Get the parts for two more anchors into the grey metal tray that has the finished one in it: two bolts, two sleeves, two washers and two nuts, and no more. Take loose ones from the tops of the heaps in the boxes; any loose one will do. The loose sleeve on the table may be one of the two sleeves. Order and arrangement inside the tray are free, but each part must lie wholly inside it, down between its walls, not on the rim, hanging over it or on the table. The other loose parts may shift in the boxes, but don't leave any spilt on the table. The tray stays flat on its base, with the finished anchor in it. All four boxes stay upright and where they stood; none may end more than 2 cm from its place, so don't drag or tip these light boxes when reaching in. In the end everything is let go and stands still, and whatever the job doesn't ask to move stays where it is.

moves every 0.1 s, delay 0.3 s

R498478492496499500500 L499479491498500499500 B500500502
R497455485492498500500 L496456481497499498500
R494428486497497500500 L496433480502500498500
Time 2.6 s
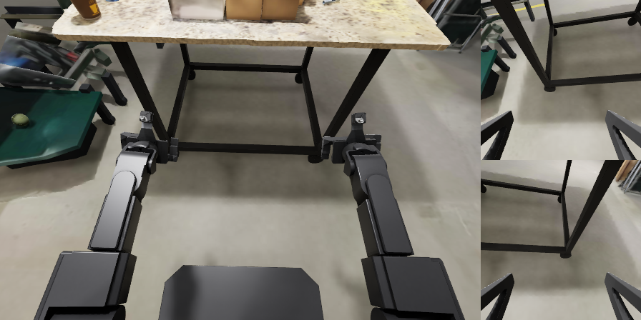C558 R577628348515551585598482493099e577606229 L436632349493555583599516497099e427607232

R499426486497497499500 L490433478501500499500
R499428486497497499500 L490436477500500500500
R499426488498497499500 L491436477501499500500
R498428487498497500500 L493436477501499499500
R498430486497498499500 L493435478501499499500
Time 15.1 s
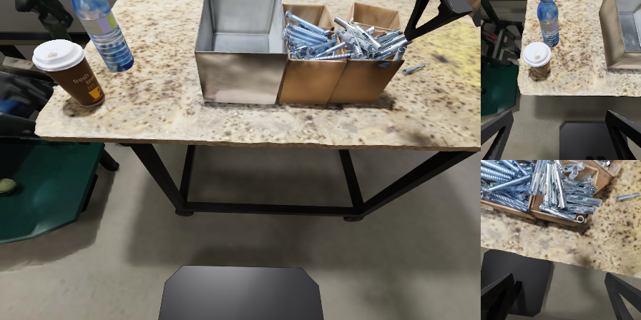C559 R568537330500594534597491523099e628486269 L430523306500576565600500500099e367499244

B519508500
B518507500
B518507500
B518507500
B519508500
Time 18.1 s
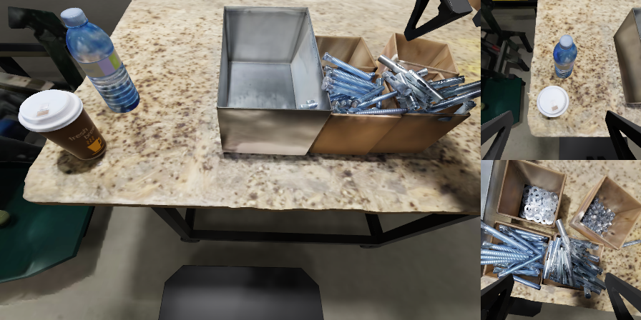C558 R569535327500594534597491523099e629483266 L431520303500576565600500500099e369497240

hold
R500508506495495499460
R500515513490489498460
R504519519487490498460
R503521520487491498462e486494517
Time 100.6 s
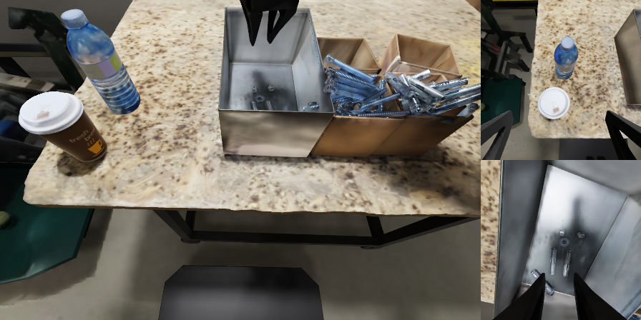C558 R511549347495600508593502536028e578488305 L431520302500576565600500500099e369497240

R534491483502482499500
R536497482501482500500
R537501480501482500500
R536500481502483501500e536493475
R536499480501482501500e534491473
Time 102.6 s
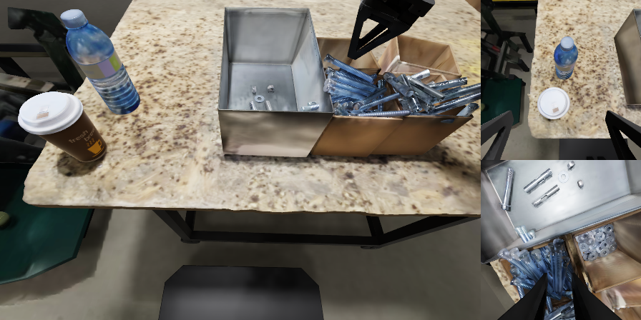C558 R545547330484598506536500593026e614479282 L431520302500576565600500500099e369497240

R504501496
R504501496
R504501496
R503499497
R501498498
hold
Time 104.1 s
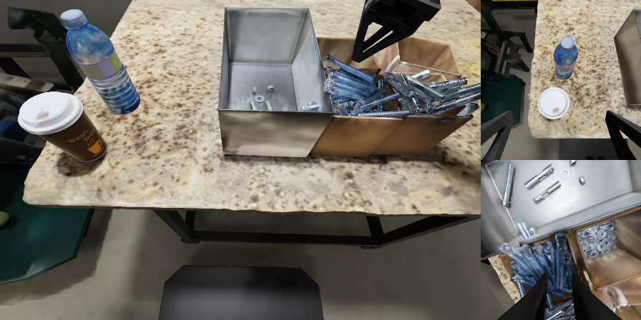C558 R546547329483598507536500593024e615479281 L431520302500576565600500500099e369497240

R499513497499500501500
R499512498e504513503
R501513499e504513504
R498512499
R498506500
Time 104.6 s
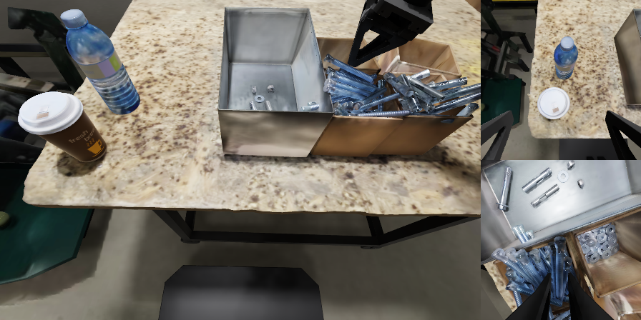C558 R547551329481598509537499593018e616481281 L431520302500576565600500500099e369497240

R498504500
R498503500
R498503500
R498502500
hold
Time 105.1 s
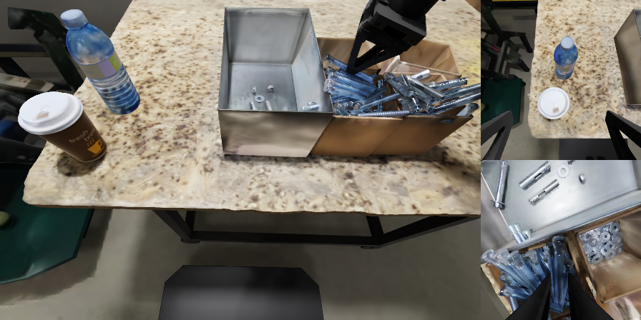C558 R547554329481598508538499593018e617484281 L431520302500576565600500500099e369497240

hold
R500500500500500500482
R500500500500500500482
R500500500500500500493
R500500500500500500493
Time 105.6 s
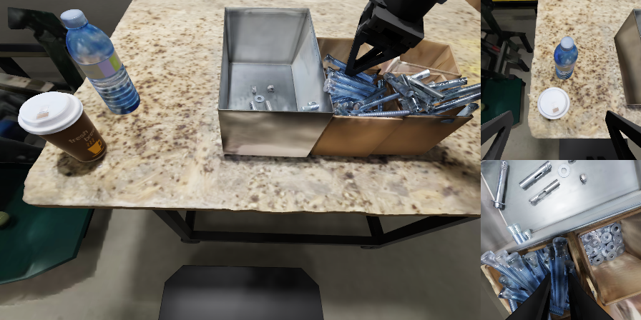C558 R547554329481598508538500593013e617484282 L431520302500576565600500500099e369497240

R500500499500500500493
R500500500
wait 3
R502485500
R504469500
R499457510501498501493
R496453521502497501493
R489471532502497499493
R478488536502495499493
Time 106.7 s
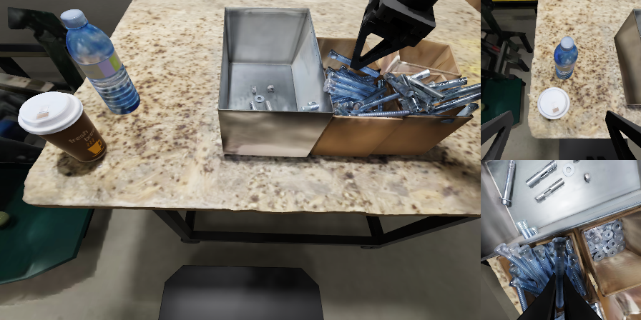C558 R547546328481598506534501594007e615482282 L431520302500576565600500500099e369497240

R475498533500495499493
R477502533499496499493e462495525
R478501534500496499493e460495524
R479501535500496497493
R479499535500496498493
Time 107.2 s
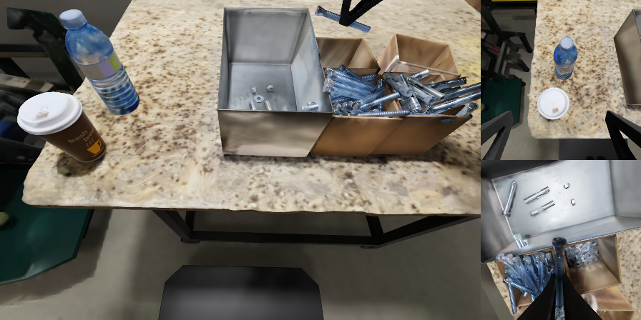C558 R539540339482598505524500597007e606478288 L431520302500576565600500500099e369497240

R478503535499496499493
R477501534500496500493
R478507532501497500493e455506517
R481515530500497500493e456510516
R488519527500498497493
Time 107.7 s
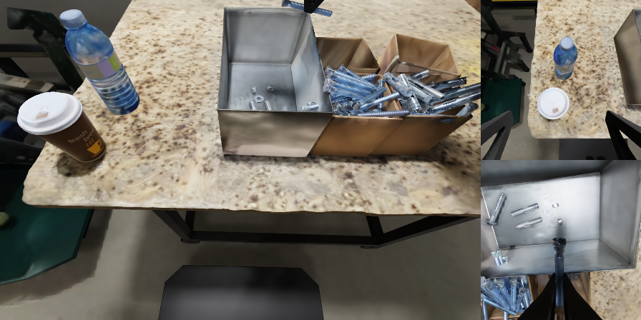C558 R526542354486599501509500600007e585480300 L431520302500576565600500500099e369497240

R493528519
R500533511
R503535504
R504536503
R503537502
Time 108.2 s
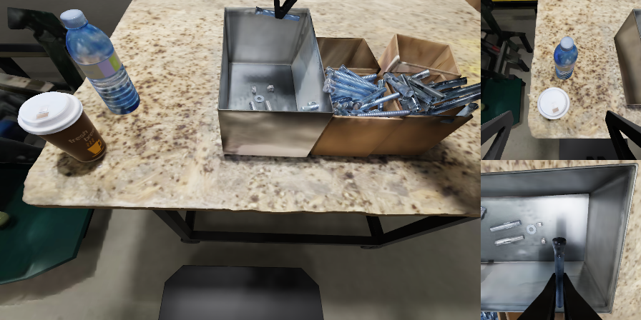C558 R518552363486599501502500600007e570487307 L431520302500576565600500500099e369497240

R503534501
R503532500e503523505
R503527501e503521504
R498522500
R501512503
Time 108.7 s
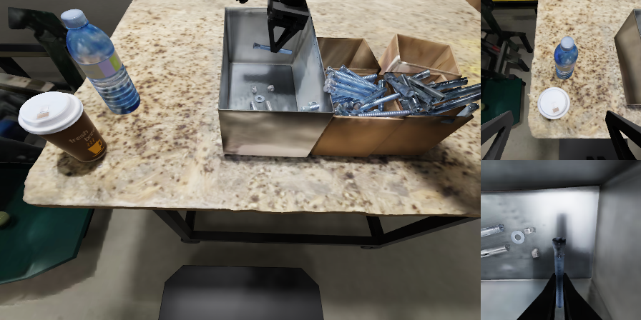C558 R520570364488599501503499600007e570496310 L431520302500576565600500500099e369497240

R502508505
R503508506
R503510504
R502509503
R501507504
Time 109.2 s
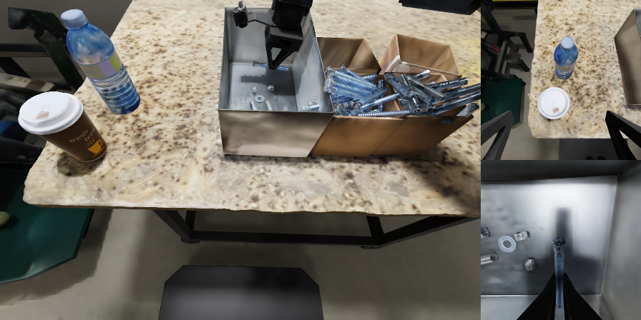C558 R520578363487599500503501600007e570502311 L431520302500576565600500500099e369497240

R501504504
R501504504
R500506503
R500507503
R500504502500501500515
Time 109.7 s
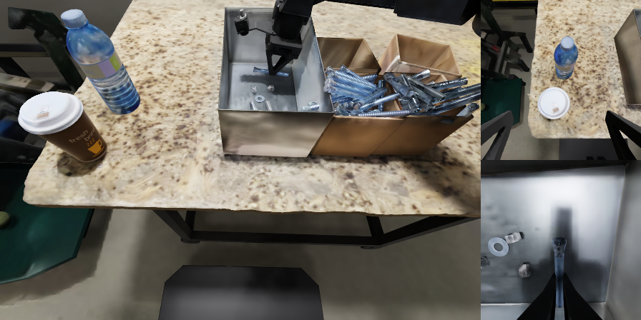C558 R520581363487599500504501600007e570504311 L431520302500576565600500500099e369497240

R500501503501501500515
R500499504501501500513
R500499503
R500499503
R500499503
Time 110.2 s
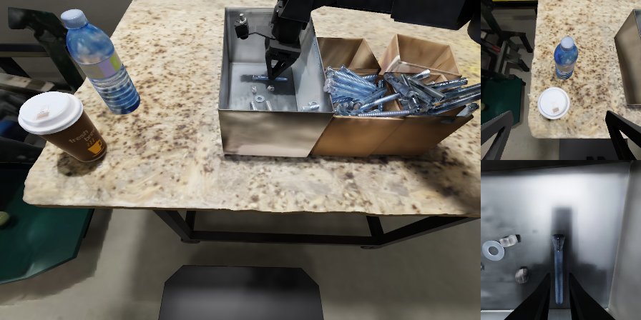C558 R520583363486599500504501600021e570505311 L431520302500576565600500500099e369497240

R500499502
hold
hold
hold
hold
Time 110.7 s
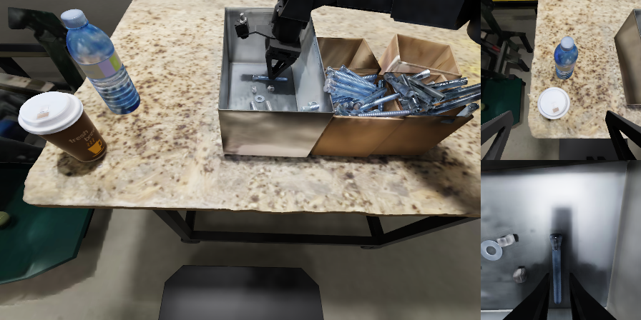C558 R520583364486599500505500600021e570503311 L431520302500576565600500500099e369497240

hold
R500478500
R500457500
R500441503501502501500
R499439501500504502500
R502446498499505503500e513474492
R505448497499506503500e515475490
R514452487498509504500
R522456478498510504500
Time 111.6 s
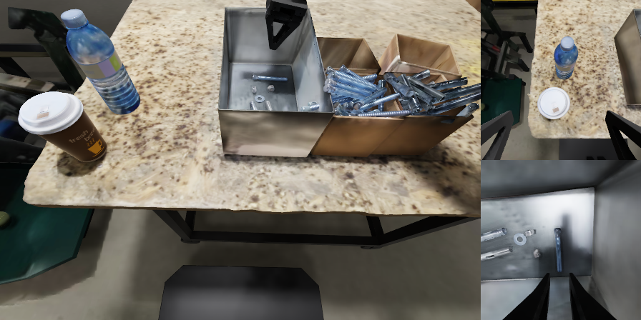C558 R518560364486599499510503599021e573493308 L431520302500576565600500500099e369497240

R528474468497507504500
R527490467497505503500e541480477
R522499465496504502500e534484478
R526501466497504500500
R526500465497505503500
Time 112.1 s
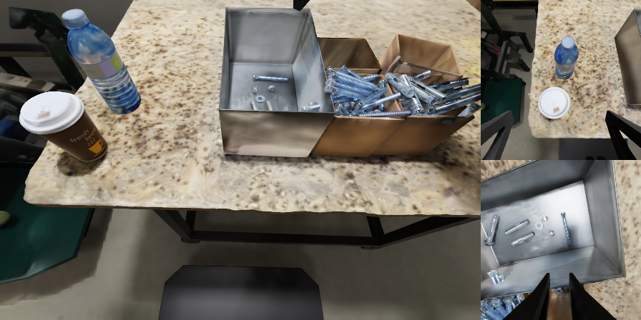C558 R527542356477597499528508596021e587482300 L431520302500576565600500500099e369497240

R527501466497505502500
R525500465497505502500
R523500465497505503500
R523500467497504502500
R515501477497502501500
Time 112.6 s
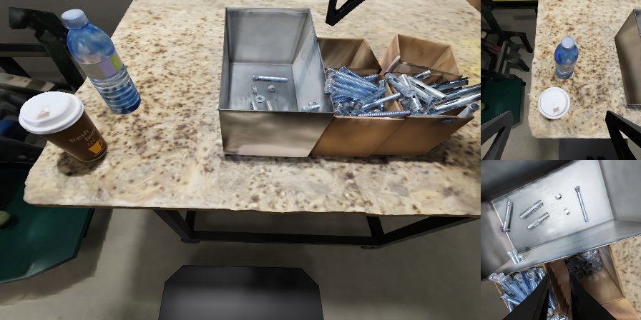C558 R539542344476597498538511592021e602478291 L431520302500576565600500500099e369497240

R509506482498501501500e517508489
R509511485498502501500e517512491
R510513484499501502500
R509512487
R504510490
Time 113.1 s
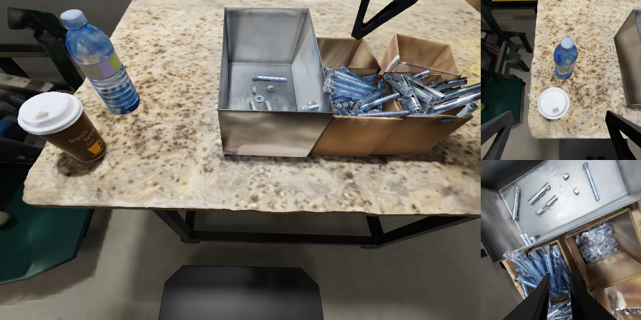C558 R546543334473596497544515588021e613478282 L431520302500576565600500500099e369497240

R502511494
R502513495
R502512495
R502512495
R503513495
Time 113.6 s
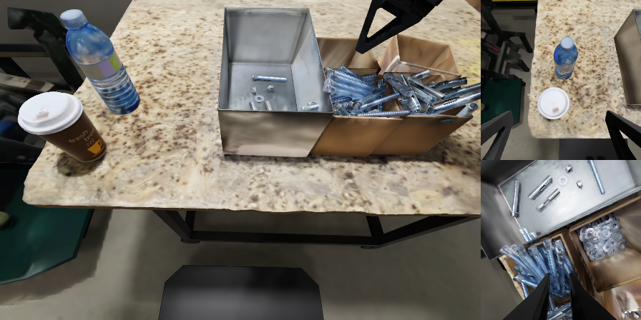C558 R548546332472596498545515588021e616481281 L431520302500576565600500500099e369497240

R503511494
R502507494
R502505495
R503504495e505507498
R503504495
